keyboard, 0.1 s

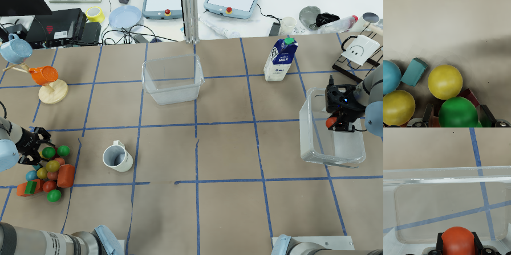R 452 678 311, 1 100 1, 20 -1 98, 35. L -602 752 246, 0 100 0, 15 0 99, 58. Camera 795, -5 91 41, 100 5 0

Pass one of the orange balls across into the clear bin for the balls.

R> x27 L> x4
